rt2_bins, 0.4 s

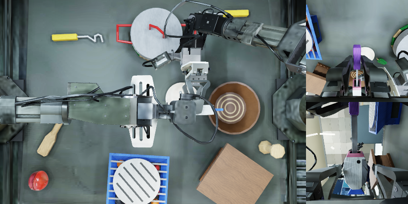R 0 -113 162, -100 6 0, 0 -3 -100, 64. L -3 12 168, -1 -14 -99, 100 0 -1, 16. Camera -2 -3 844, 3 -1 -100, 0 -100 1

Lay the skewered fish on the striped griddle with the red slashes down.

0 136 127 128 128 128 128 2 128 127 128 128 128 128 255
